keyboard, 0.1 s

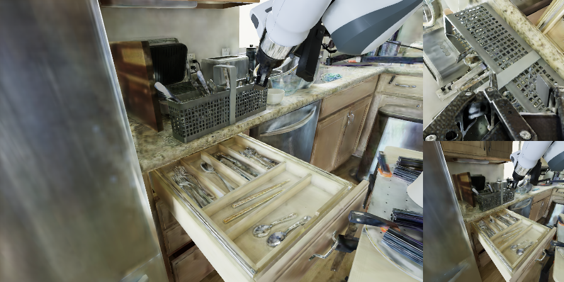R 140 130 652, -4 60 80, -35 74 -57, 50. Camera 343, -2 46 89, 100 5 0

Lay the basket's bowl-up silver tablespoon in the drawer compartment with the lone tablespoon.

> a16 f1 w3 q2 j5 x5
